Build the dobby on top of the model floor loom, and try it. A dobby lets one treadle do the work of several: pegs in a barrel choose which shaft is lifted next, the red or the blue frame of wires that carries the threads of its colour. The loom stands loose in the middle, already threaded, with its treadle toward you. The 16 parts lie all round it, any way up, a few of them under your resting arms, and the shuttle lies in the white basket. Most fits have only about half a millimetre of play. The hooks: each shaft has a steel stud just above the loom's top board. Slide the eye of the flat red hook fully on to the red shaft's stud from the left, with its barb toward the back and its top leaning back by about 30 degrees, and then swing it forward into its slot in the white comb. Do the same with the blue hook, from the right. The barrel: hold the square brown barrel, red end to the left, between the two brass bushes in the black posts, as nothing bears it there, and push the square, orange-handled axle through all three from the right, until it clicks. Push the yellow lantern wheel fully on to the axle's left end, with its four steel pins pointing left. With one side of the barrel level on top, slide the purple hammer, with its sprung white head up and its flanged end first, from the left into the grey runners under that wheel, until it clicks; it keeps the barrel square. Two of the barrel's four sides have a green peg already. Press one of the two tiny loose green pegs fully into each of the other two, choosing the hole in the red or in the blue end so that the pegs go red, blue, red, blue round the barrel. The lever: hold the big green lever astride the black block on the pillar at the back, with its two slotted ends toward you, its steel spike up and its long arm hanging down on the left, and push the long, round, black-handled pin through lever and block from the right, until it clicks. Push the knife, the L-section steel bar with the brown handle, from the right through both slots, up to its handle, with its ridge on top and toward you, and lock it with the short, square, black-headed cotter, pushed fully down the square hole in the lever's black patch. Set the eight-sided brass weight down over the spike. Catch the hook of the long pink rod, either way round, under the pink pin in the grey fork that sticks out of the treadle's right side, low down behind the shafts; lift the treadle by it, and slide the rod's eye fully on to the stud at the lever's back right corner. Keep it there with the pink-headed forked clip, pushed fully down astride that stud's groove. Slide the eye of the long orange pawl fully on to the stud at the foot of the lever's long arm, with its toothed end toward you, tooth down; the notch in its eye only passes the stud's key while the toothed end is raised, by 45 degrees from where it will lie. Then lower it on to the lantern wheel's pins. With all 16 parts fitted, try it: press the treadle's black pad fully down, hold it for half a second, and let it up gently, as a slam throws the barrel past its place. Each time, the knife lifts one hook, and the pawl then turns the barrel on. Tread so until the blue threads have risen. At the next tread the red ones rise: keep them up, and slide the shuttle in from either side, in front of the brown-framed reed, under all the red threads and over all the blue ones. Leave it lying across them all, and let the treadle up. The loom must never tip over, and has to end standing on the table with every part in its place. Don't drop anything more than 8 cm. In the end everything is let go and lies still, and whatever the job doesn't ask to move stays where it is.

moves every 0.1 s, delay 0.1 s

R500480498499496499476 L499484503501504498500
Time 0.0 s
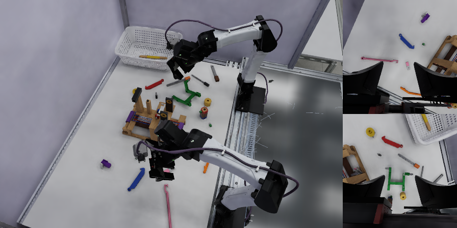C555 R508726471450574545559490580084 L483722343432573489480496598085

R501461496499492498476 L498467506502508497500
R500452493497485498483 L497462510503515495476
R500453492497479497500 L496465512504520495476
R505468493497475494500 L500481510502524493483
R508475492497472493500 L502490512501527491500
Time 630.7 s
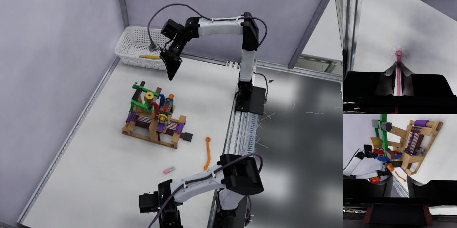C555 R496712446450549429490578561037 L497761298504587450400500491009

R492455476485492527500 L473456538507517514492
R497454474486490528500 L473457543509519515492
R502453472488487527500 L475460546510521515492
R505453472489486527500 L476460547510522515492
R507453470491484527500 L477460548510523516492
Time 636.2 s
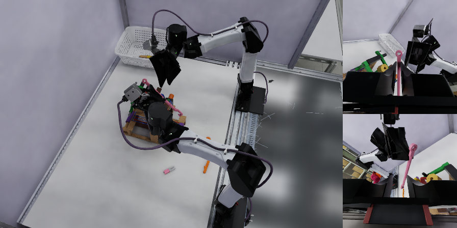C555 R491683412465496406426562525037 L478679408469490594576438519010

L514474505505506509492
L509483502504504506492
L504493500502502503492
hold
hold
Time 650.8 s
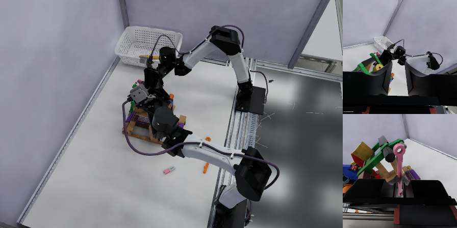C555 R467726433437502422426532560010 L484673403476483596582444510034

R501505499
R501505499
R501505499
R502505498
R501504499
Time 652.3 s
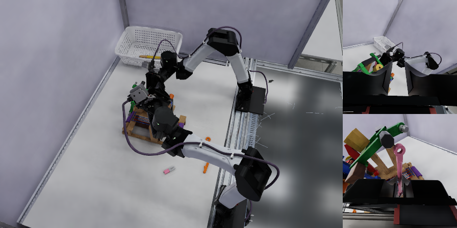C555 R469732432438502422426532559010 L484673403476483596582444510034

hold
hold
hold
hold
hold
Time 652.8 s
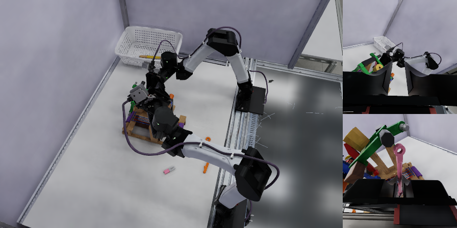C555 R469732431438501422426532559010 L484673403476483596582444510034

hold
R498501502
R497501503
R496501503
R495500503
R494498503
R493496504
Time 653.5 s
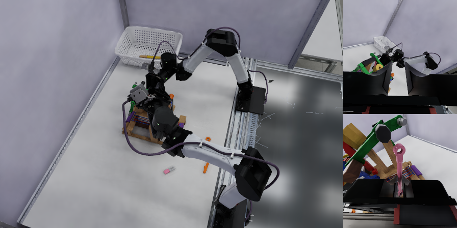C555 R469733431438502422426533559010 L484673403476483596582444510034

R493496504
R492497504
R491497504
R491497505
R491497505
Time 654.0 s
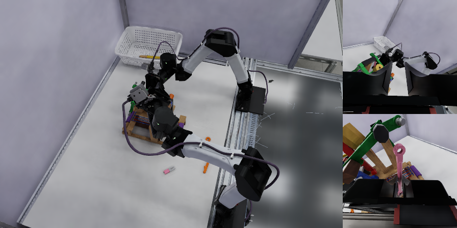C555 R468734432438501422426532559010 L484673403476483596582444510034

R491497505
R492497505
R493497505
R494496504
R494496504
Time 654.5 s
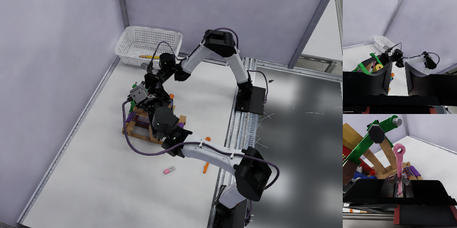C555 R467734432438501422426532559010 L484673403476483596582444510034

R494496505
R495496504
R497496503
R498497501
R499497501
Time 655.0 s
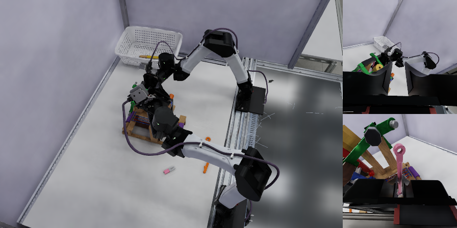C555 R466734432437502422427532560010 L484673403476483596582444510034

R500498500
R500498500
R500498500
R500498500
R500498500
R500498500
R500498500
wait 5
R500497501
R500496502
R500494502499500501491
R500494503
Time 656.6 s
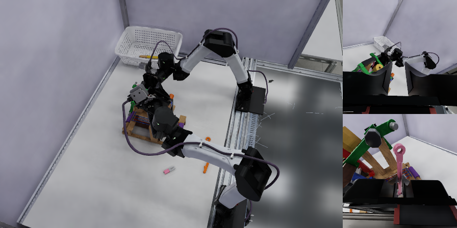C555 R466733432438501422426533559010 L484673403476483596582444510034

R500493504
R499491505498500501491
R499490504
R499490504
R499491503
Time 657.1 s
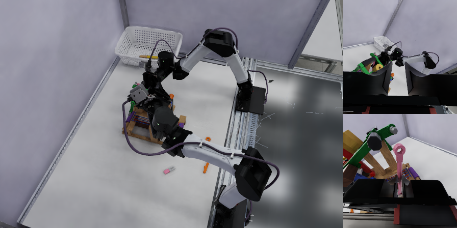C555 R466732433438501421426533558010 L484673403476483596582444510034

R499491502
R499490502
R499490503499501501491
R500491503
R500492503
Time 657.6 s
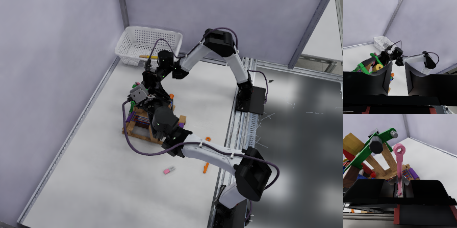C555 R465731433439500421425533558010 L484673403476483596582444510034

R500492503
R500492503
R500492503
R500492502
R500492501
R500492500
R500493500
R501494500
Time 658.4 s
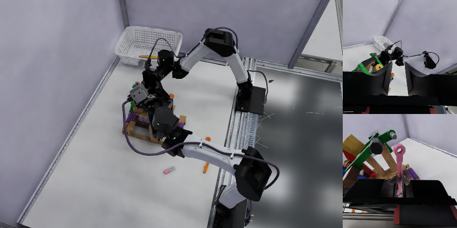C555 R465730434438500421426533558010 L484673403476483596582444510034

R501497500
hold
R500502499
R500503499
R500502499
R500502499
R500502499
R500502500
R500502500
R500502500
R500502500
R500502500
R500502500
R500502500
R500502500
R500501499501500499491
R500500498502500498491
R499500498503500497491
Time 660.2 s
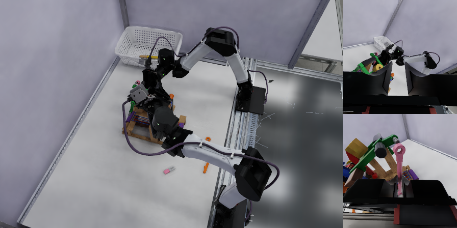C555 R465729434438499421425533558010 L484673403476483596582444510034

R499498500504500496491
R498495501505500497491
R499492501506500498491
R500492500506499498491
R500494500506499497491
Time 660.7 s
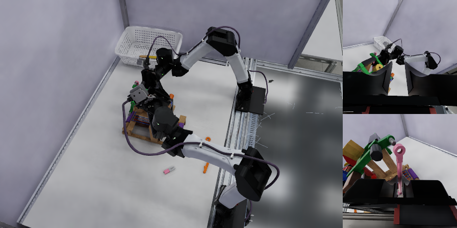C555 R464729434437504422428535560010 L484673403476483596582444510034

R501496500506499496491
R501497500506499496491
R502497500506499498491
R502497500504499499491
R502497500503499500491
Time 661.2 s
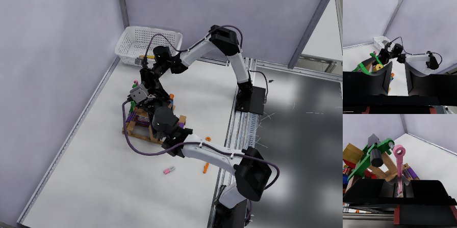C555 R464728434437510423429535561010 L484673403476483596582444510034

R502496500503499500491
R502496500
R502495500
R501496500
R501498500
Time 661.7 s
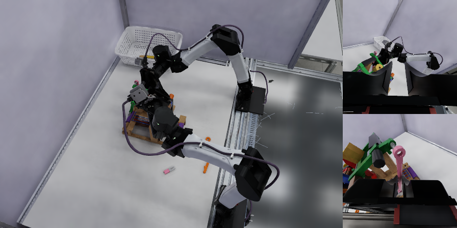C555 R464727433438512422429533562010 L484673403476483596582444510034

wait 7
R500500499
hold
R500500498500499501491
R499499498
R499499498
R499500497
R499499497
R499499497501500502491
R498499497
R498499498
R498499500
R498499500
R498499500
R498499500
R498499500
R498499500
R498499500
hold
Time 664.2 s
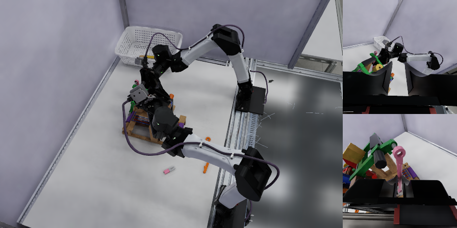C555 R464727433438512422429532562010 L484673403476483596582444510034

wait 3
R499499499
R499499498
R499499498
R499499498
R499500498
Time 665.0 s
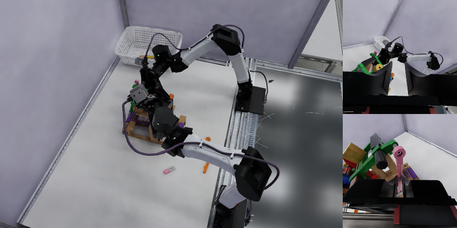C555 R464727433438512422428531562010 L484673403476483596582444510034

hold
R499500498
R499500498500500501491
R499500498
R499500498
R499500497
R499500498
R499500498
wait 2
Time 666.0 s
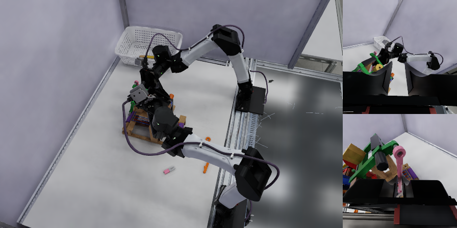C555 R464727432438512423428531562010 L484673403476483596582444510034

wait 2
R499500498
R499500498
R499500497501499501491
R499500497
R498500496
R498500496
R498500497
R498500497
R498500496501499501491
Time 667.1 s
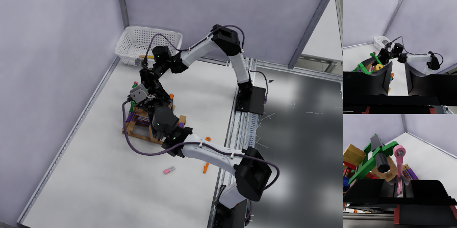C555 R464727431438512423428530563010 L484673403476483596582444510034

R498500496
R498500496
R498501496
R499500497
R499500497
R499500497
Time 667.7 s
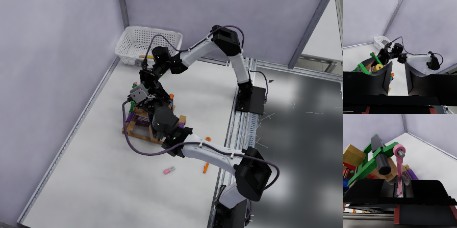C555 R463727430438512423428529563010 L484673403476483596582444510034

R499500498
R499500498
R499501498
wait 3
R499500499500499500526
R499500499500499500526
R500501499500500500523
R504512502500500495500
R509519509500501492500
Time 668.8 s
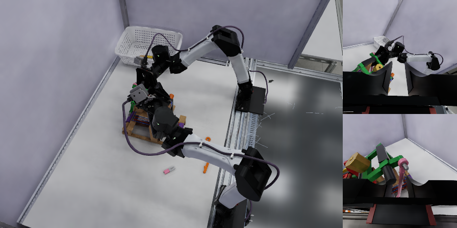C555 R461722429437507422425522562035 L484673403476483596582444510034

R512519512500501491500
R514519515500501491500
R514515512500500492500
R514511512499500493500
R516507511499499494500
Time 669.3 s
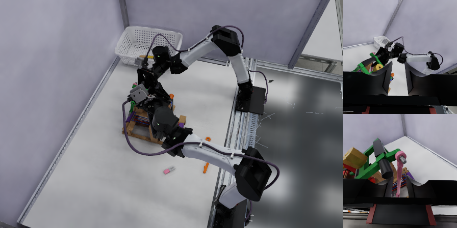C555 R462725431437509423426524563035 L484673403476483596582444510034

R517506510499499494500
R518502511499499495500
R516499509499499496500
R515498507499498497500
R513498504500498497500
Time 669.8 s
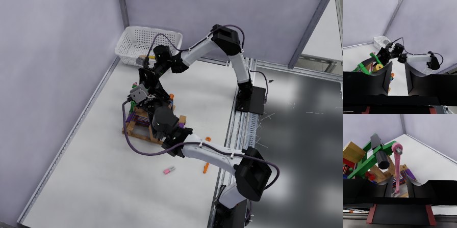C555 R464726433437510423427525564035 L484673403476483596582444510034

R513500503500498496500
R512500503499499496500
R512500503499499496500
R511499503499499496500
R507500502499499497500
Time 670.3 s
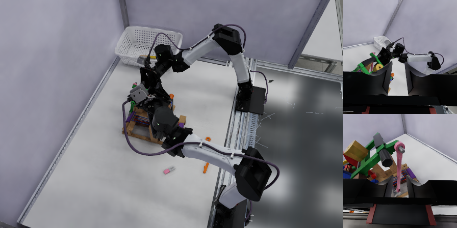C555 R465726434437510423427526563035 L484673403476483596582444510034

R504503501
R502505500
R501505500
R500503500
R499502500
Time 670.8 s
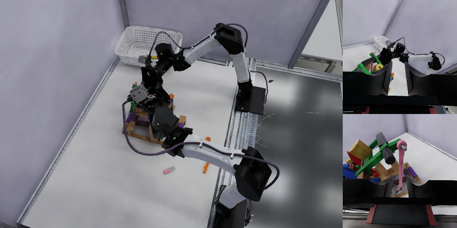C555 R467726434438511422426527562035 L484673403476483596582444510034

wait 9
R504500507 L500509488498498497500
R510499514501501500500 L500518475496496494500
R514498520 L500524467495495492500
R523491525503502503526 L500530468493494488512
R530482527505503507526 L500535474492494485512
R529480522505502508517 L499536483492495485509
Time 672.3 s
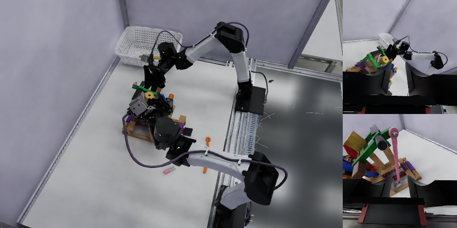C555 R471729441436514425430530565051 L483679394469489594577439518041

R531481522508505511500 L498541485490495483500
R532486522511508512500 L498543485489494482500
R529492518511508511500 L499538487490494485500
R515488514509506511500 L500542485489492484500
R501488509507503509500 L500545484487491483500
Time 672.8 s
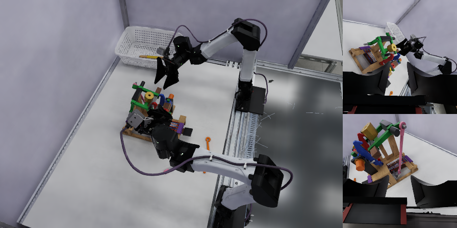C555 R484725449429513431434520572060 L484691388463505593562427529046

R497494505505502506500 L500550481485490481500
R498497503504502504500 L501551480483490480500
R498497503503502504500 L503551480482490480500
R498497502503501503500 L505550480481491479500
R498496502503501503500 L507545480480491480500
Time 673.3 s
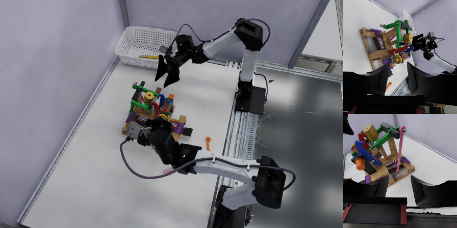C555 R484724451427513433434515574060 L484706383457529586540421547046

R499495501502500503500 L507539481480492480500
R499495501 L505532481480493481500
R500495500 L503529483480493481500
R500496500 L503531483480493480500
R500497500 L504533483480493479500
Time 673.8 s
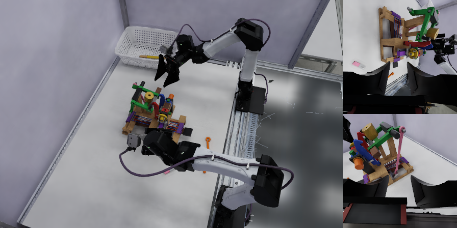C555 R484724451427513433434512574060 L487718377460556573516426565046

R500498500 L505531483480494479500
L504528484480494479500
L503526484480493479500
L503526484481493478500
L504527482481491478500
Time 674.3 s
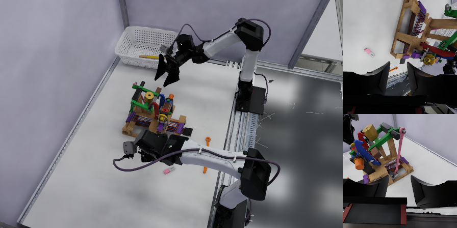C555 R484723451427512433434512574060 L486727371470578555493440580046

L504528482481491477500
L505529481481490477500
L505529482481490477500
L506532480481489477500
L507532479481489478500
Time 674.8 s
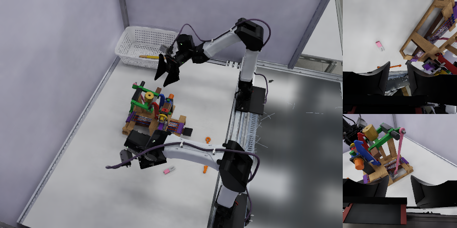C555 R484723451427512433434512574060 L486736367487592536472462588046

L508535478480489478500
L508535478481489479500
L507527482485491484500
L508524485488493488500
L508519488491495491500
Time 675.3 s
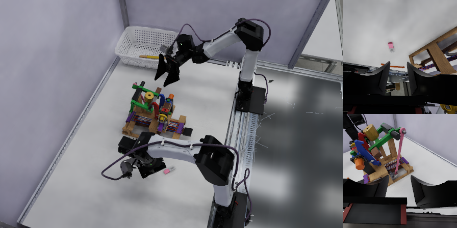C555 R484723451427512433434512574060 L487749362506598518456486589046

L509520490492497492500
L511523491493497491500
L511523491493498492500
L511521492494498492500
L509519492494498494500
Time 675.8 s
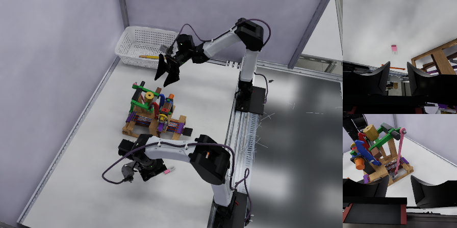C555 R484723451427512433434512574060 L488753360509599514453492588046

L509519493494498494500
L510519493494499493500
L509517493494499493500
L509514494495499494500
L509511494495499494500
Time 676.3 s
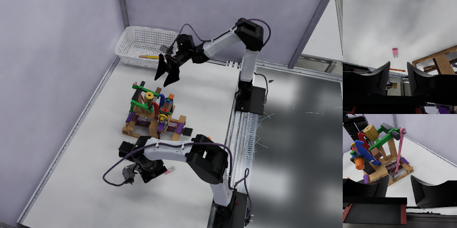C555 R484723451427512433434512574060 L489757360511599513452494587046

L509509494496500495500
L509509494496500495500
L509509494496500495500
L509508494496500495500
L507505496497500496500
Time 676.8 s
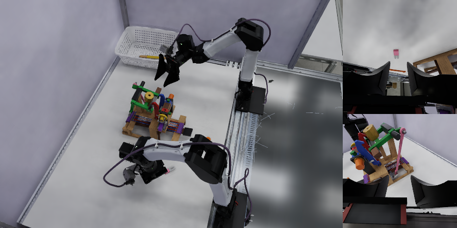C555 R484723451427512433434512574060 L489758359513599511451497587046

L504502497
L504500499
L503499499
L503499499
L502499500
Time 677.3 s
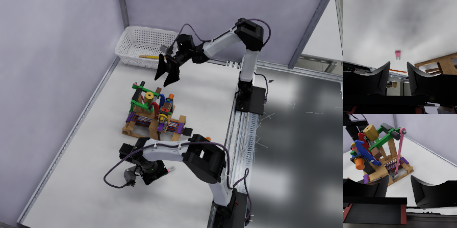C555 R484723451427512433434512574060 L490759358515599509451499587046

hold
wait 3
L500505500
L500510499
L501515500
L499517501
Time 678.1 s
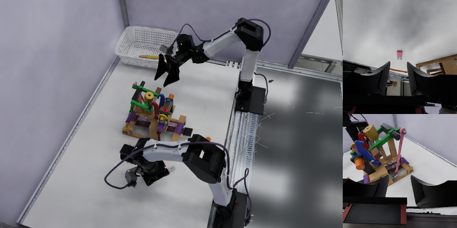C555 R484723451427512433434512574060 L492761358517598508451501587046

L496513503
L495511504501499503500
L494510504501499503500
L495509503
L495509503
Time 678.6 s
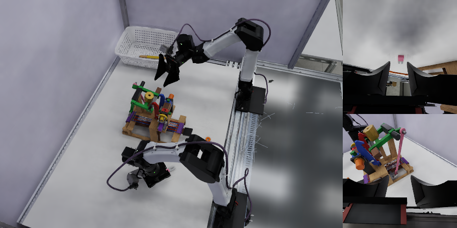C555 R484723451427512433434512574060 L493765357517598508450502587046

L496509503
L496509503
L496509503
L496506503
L496504503
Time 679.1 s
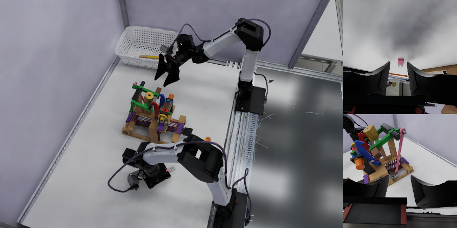C555 R484723451427512433434512574060 L493767357517598508450502586046

L496503503
L496502503
L496502503
L497502502
L499502502
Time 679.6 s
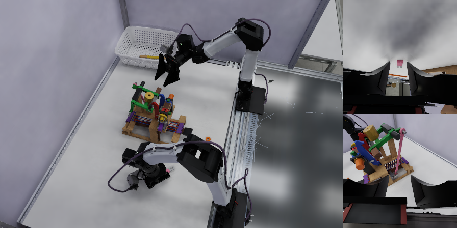C555 R484723451427512433434512574060 L492768358516598509450500586046

hold
hold
hold
L500500500500500500460
L500500499500500500460
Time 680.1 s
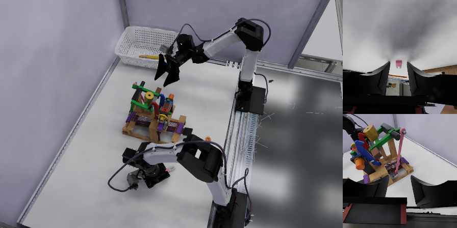C555 R484723451427512433434512574060 L492768358515598509450500587039

L500500499500500500468
L500499499500500500486
L500499499500500500486
L500499500500500500486
L500500499
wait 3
L500495499
L499491499
L499483499
L498475499
L494461500502504504490
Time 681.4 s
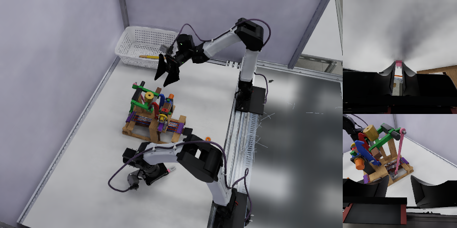C555 R484723451427512433434512574060 L493768358517598508450501587016

L489450501504507508490
L487438501507512512490
L487431500509516516490
L489431498510520518490
L491434497510522518490
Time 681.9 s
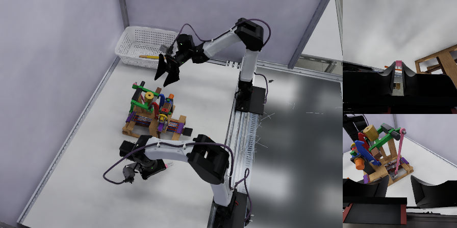C555 R484723451427512433434512574060 L489753358509599511459493591016

L493438497509523518490
L492441497509523518490
L493443498510523519490
L492443500510524520490
L492443502511524521490
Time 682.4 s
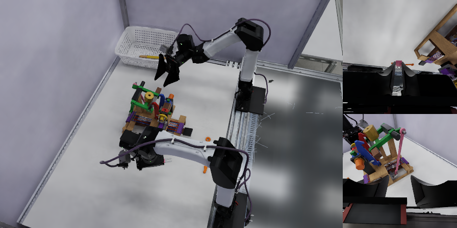C555 R484723451427512433434512574060 L487736357494598518485481597016

L491443504511524521490
L491444505511524522490
L490445506511524522490
L490446509511524523490
L489446511511524523490
